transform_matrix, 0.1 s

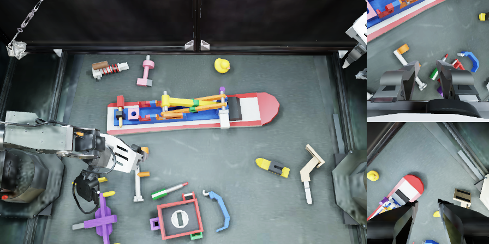R 204 -327 286, 20 9 -98, -64 -74 -20, 24. L 52 136 129, 9 -45 -89, -42 -83 38, 28. Camera -127 -7 849, 35 5 -94, 3 -100 -4
right matrix: 0.741 -0.642 0.195 0.204 -0.666 -0.740 0.094 -0.327 0.084 -0.200 -0.976 0.286; gripper: 0.024
left matrix: 0.905 -0.417 0.089 0.052 -0.337 -0.827 -0.449 0.136 0.261 0.376 -0.889 0.129; gripper: 0.028

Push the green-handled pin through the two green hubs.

right matrix: 0.743 -0.641 0.195 0.204 -0.665 -0.741 0.094 -0.327 0.084 -0.200 -0.976 0.286; gripper: 0.023
left matrix: 0.813 -0.580 0.052 0.027 -0.496 -0.736 -0.461 0.135 0.305 0.349 -0.886 0.115
